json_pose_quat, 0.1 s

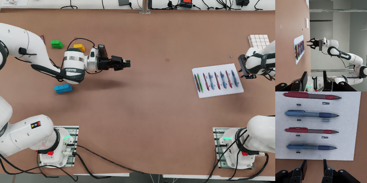R 418 -633 53, 2 -1 -100, 99 17 1, 38. L 412 107 195, -1 -100 0, 0 0 100, 36. Camera -38 56 1038, 32 0 -95, 0 -100 0
{"right": {"position": [0.418, -0.633, 0.053], "rotation": [0.009, 0.646, 0.763, 0.001], "gripper": 0.038}, "left": {"position": [0.412, 0.107, 0.195], "rotation": [0.708, 0.706, -0.001, -0.004], "gripper": 0.036}}

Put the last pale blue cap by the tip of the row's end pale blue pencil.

{"right": {"position": [0.470, -0.629, 0.052], "rotation": [-0.002, 0.622, 0.783, 0.001]}, "left": {"rotation": [0.709, 0.706, -0.002, -0.004]}}
